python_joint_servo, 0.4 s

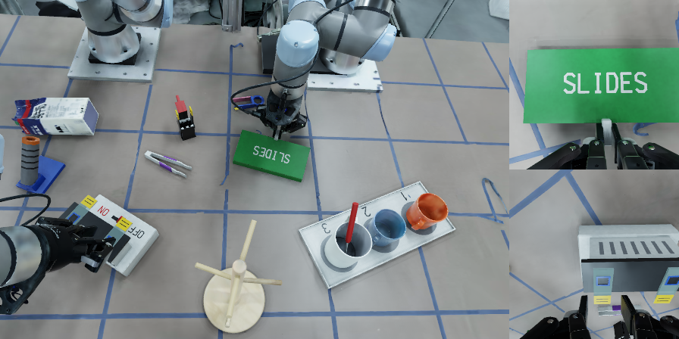R joints 85 -46 54 -72 -78 24, 670 -238 150, -43 25 -87, -51 -86 0, 41. L joints -107 -95 -130 -46 90 0, 347 130 64, -4 2 -100, -29 -96 0, 11. Camera 881 -1 772, -51 8 -86, 2 100 8
right.servo_j([1.490, -0.799, 0.942, -1.260, -1.355, 0.412])
right.gripper.move(0.041)
left.servo_j([-1.864, -1.659, -2.270, -0.810, 1.579, 0.000])
left.gripper.move(0.011)

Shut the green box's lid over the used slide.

right.gripper.move(0.040)
left.servo_j([-1.862, -1.635, -2.405, -0.559, 1.577, 0.003])
left.gripper.move(0.000)
